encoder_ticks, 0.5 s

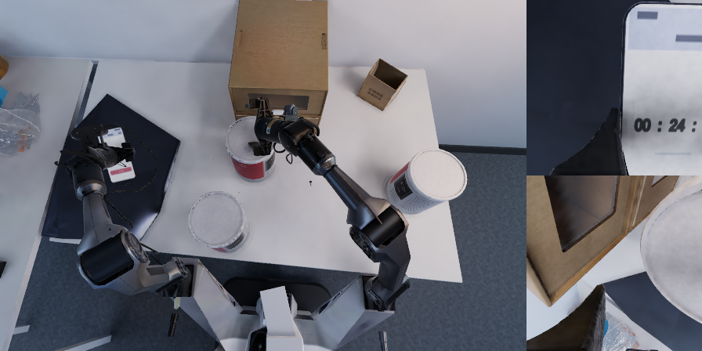R joints 39 109 -108 9 42 110, 412 83 237, 49 54 -68, -77 -9 -63, 99. L joints 30 85 -65 -9 40 22, 338 498 172, 49 23 -84, 31 -95 -8, 75. Camera -1 4 958, 34 5 -94, 5 -100 -3
2494,3287,817,2147,2531,3299,99,2394,3019,1304,1945,2504,2303,75

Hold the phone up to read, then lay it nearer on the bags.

2495,3298,825,2146,2532,3293,100,2438,3230,1237,2001,2665,2316,64
